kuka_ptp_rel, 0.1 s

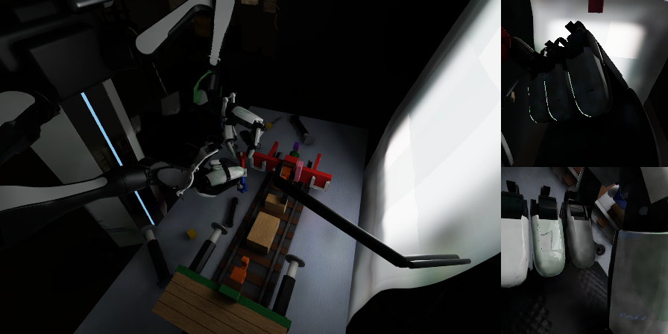R joints -25 -67 40 149 28 -14, 378 67 169, 95 29 -7, 19 -42 89, 20, tips 39 92 67, 40 46 71, 23 74 8, 39 72 -5, 53 72 -17. L joints 53 -46 24 131 77 -120, 360 113 199, 36 -92 -17, 93 34 14, 22, tips 28 -97 73, 31 -48 73, 20 -74 9, 32 -73 -5, 47 -73 -20. Camera 619 -317 679, -32 60 -73, 88 47 0

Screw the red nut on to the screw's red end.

R: GRIP(0.0)
L: PTP_REL {A1 -0.25, A2 -0.45, A3 0.16, A4 -0.15, A5 0.06, A6 0.41}
L: GRIP(0.0)
